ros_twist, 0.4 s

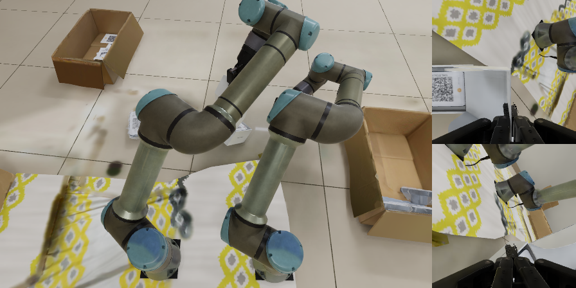R 539 -229 171, -59 75 -30, 17 48 86, 0. L 530 -44 347, -38 46 -80, -53 60 59, 2. Camera -126 -11 1005, 54 2 -84, 2 -100 -1

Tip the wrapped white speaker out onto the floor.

right_twist: {linear: {x: 0.018, y: -0.020, z: -0.040}, angular: {x: -0.34, y: 0.44, z: -0.20}}
right_gripper: {position: 0.000}
left_twist: {linear: {x: 0.026, y: 0.034, z: 0.018}, angular: {x: 0.05, y: 0.04, z: -0.57}}
left_gripper: {position: 0.000}
